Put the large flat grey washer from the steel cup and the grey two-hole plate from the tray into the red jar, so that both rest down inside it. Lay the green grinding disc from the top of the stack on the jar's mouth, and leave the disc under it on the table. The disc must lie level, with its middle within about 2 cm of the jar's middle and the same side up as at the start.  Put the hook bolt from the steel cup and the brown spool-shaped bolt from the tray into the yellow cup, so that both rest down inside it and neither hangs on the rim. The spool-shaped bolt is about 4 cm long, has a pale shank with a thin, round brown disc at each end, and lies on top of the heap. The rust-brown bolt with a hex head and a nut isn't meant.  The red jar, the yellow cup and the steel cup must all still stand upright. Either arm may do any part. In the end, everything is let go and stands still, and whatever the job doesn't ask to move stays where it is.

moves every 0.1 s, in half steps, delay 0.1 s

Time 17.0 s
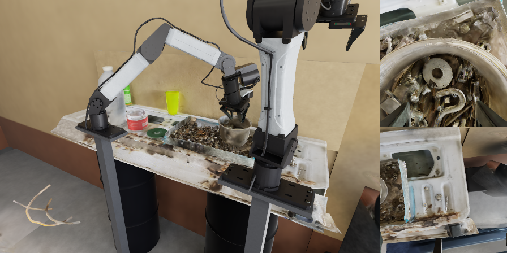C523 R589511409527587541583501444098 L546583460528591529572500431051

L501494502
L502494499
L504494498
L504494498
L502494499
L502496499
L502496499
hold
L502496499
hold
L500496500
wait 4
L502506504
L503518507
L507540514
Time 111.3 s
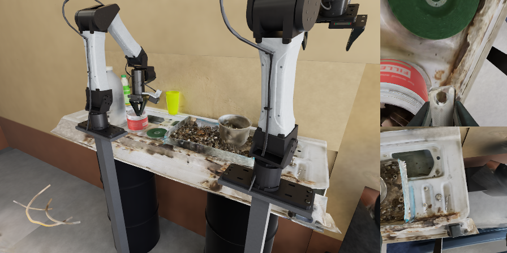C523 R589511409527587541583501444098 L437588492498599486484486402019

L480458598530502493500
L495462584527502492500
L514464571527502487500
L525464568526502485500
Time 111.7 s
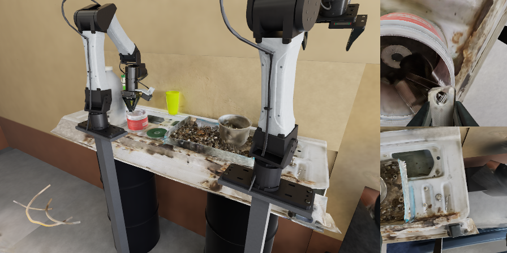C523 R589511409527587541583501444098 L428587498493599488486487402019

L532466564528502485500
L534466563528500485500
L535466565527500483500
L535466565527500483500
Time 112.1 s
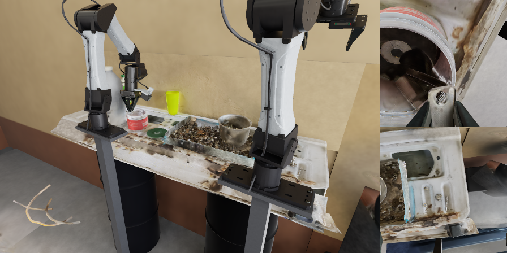C523 R589511409527587541583501444098 L427586499492599488485487402019

L534470557525500484500
L528478540520500486500
L520484524515500489500
L511490515508498494500
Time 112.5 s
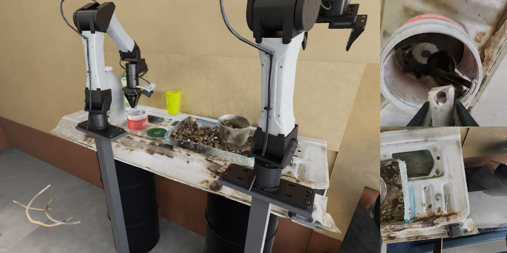C523 R589511409527587541583501444098 L430583505497600497484497401019

L506494508505498496500
L502498504
hold
hold
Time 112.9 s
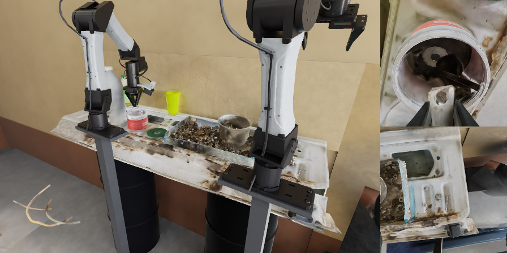C523 R589511409527587541583501444098 L431582507500600500484500401019

hold
L500508500
L498516501
L498534501
L496554497
L495570489495500503500
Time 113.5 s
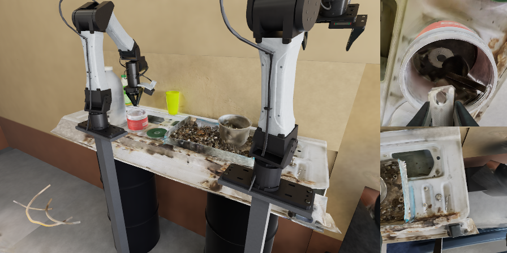C523 R589511409527587541583501444098 L432583508501600503484503401019

L495580485493500503500
L496578486493500503500
L496574491
L494572492
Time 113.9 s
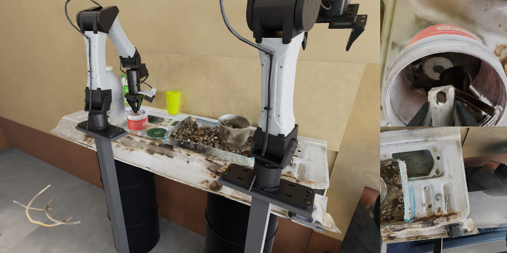C523 R589511409527587541583501444098 L432591508500600501484501401019

L495572489
L494560487
L493550486
L493536486
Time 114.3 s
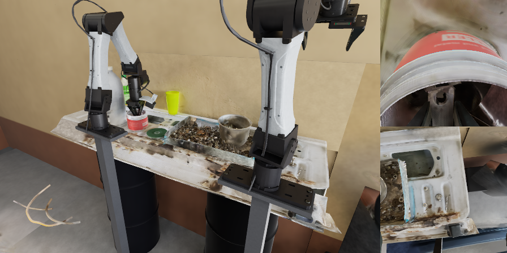C523 R589511409527587541583501444098 L432599509500600502484502401019

L493528481495500503500
L492524477493500503514
L490524474491500504509
L490524474491500504505
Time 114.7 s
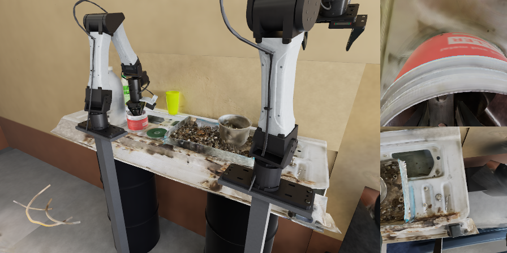C523 R589511409527587541583501444098 L432601510501600504484504401026

L490524474491500504500
L490520478491500504500
L494512487495500503500
L496504495
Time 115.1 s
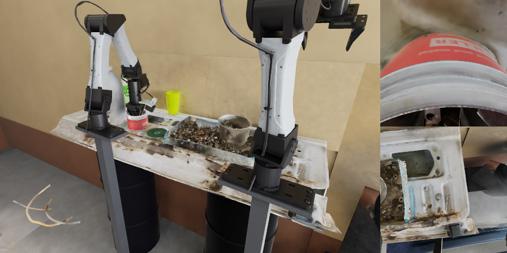C523 R589511409527587541583501444098 L431603507500600500484500401028

hold
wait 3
L499486498
L499474498
L499438498
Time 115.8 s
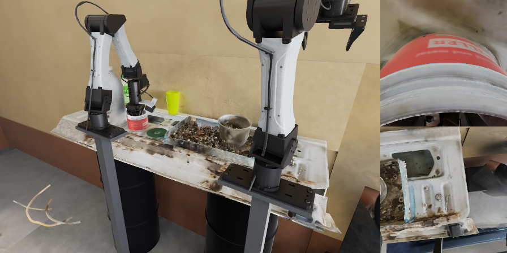C523 R589511409527587541583501444098 L431603507500600500484500401028

L499404503
L511380499504490500500
L519374489503482501500
L542400443496456502500
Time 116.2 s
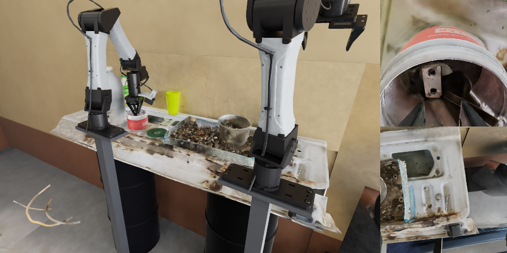C523 R589511409527587541583501444098 L432594507500600501485501401028

L559422410494432501500
L559468381494412501522
L545508370494398501522
L536548388494402501538
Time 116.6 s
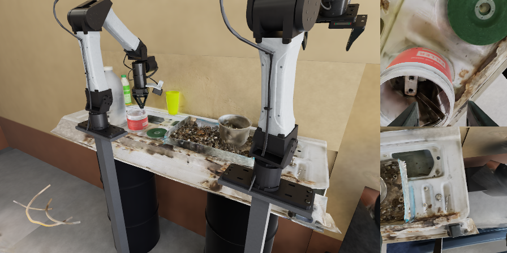C523 R589511409527587541583501444098 L442582495500600502510502401044

L544564424497410499527
L557560475506434495531
L566554509509456491518
L558538524508472489514
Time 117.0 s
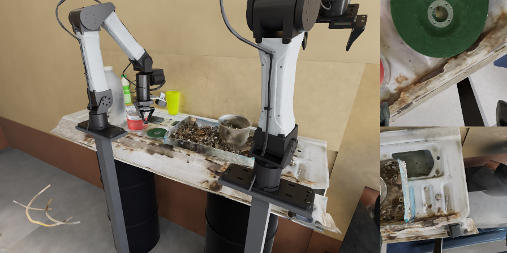C523 R589511409527587541583501444098 L447592479495600496543499410088

L548522526508482489506
L537506522508488489500
L532496520506494490500
L526492517506496493500
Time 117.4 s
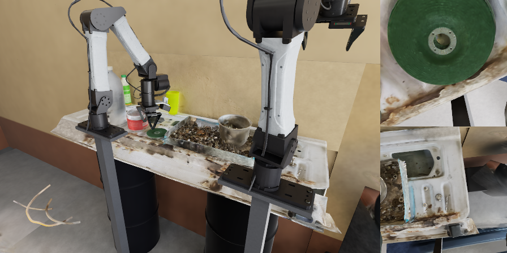C523 R589511409527587541583501444098 L451597481497600498550500414098

L522492514504498494500
L519492513504498494500
L519492513504498494500
L517492512504498494500
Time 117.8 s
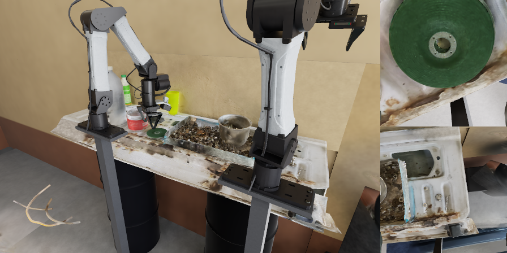C523 R589511409527587541583501444098 L452597481497600498551500414098

L512494507
L505498502
hold
hold
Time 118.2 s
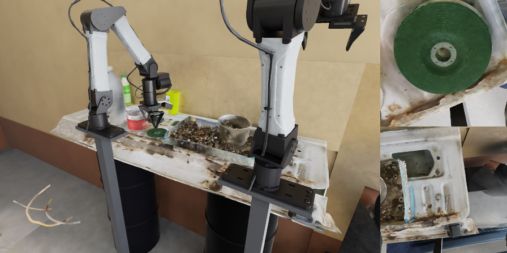C523 R589511409527587541583501444098 L453597483499600499552500415098

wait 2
L497510499
L494520496
L488544493
L479568483
